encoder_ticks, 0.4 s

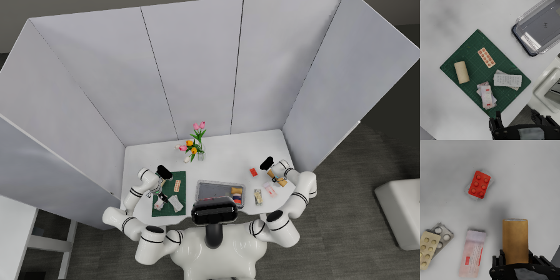R joints 37 74 -151 -58 -111 -46 170, 361 -446 76, 16 -21 -96, 59 -77 26, 43. L joints -31 -84 101 103 120 108 -172, 276 280 217, -1 0 -100, -73 -68 0, 61. Camera -110 15 1469, 50 -3 -86, -11 -99 -2
2464,2892,326,1389,782,1522,3983,43,1691,1097,3196,3221,3417,3282,88,61

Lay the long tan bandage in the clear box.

2468,2884,305,1291,696,1511,4091,32,1691,1097,3196,3221,3417,3282,88,61
